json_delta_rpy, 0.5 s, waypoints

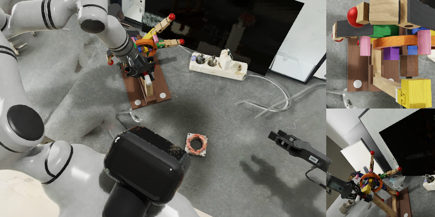R 340 -201 289, 23 90 -38, 60 -43 -67, 43. L 345 199 227, 21 -19 -96, 72 -64 28, 14. Camera 2 -65 1013, 32 19 -93, 51 -86 0

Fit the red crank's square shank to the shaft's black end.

{"right": {"position": {"x": 0.1, "y": 0.2, "z": 0.0}, "rotation": {"roll": -0.1, "pitch": -0.1, "yaw": -0.3}, "grip": 0.66}, "left": {"position": {"x": 2.2, "y": -1.8, "z": -1.1}, "rotation": {"roll": 0.0, "pitch": 0.2, "yaw": 0.0}, "grip": 0.00}}
